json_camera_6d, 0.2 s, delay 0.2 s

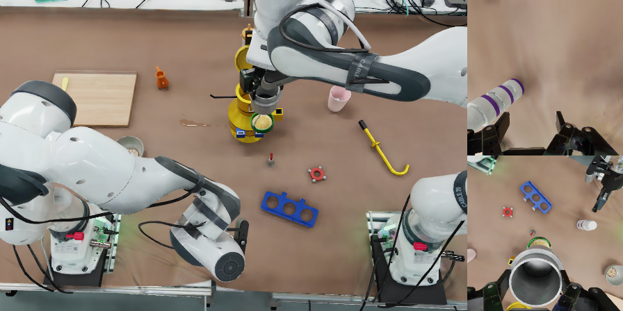R 80 -163 895, 0 46 89, -92 36 -19, 70. L -95 215 1094, -24 -7 97, -15 99 4, 67. Camera 1158, -1 -44 -90
{"right": {"position": [0.080, -0.163, 0.895], "rotation": [0.403, 0.812, -0.422, -0.915, 0.357, -0.188], "gripper": 0.070}, "left": {"position": [-0.095, 0.215, 1.094], "rotation": [0.960, 0.137, 0.244, -0.150, 0.988, 0.035], "gripper": 0.067}}

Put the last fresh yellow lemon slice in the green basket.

{"right": {"position": [0.078, -0.242, 0.907], "rotation": [0.162, 0.890, -0.427, -0.987, 0.147, -0.068], "gripper": 0.030}, "left": {"position": [-0.095, 0.216, 1.094], "rotation": [0.960, 0.137, 0.242, -0.150, 0.988, 0.034], "gripper": 0.067}}
